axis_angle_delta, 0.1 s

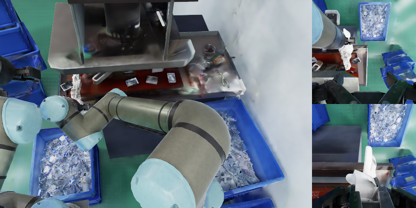R 422 188 180, 54 -1 -84, 0 100 0, 30. L 372 297 440, 47 -3 -88, 2 100 -2, 88. Camera -113 5 995, 53 -16 -83, -17 -98 8

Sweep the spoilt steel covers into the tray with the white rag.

right position: 0.5 -0.1 -1.1; rotation: 0.02 0.95 0.30 0.6; gripper: 0.0
left gripper: 8.8
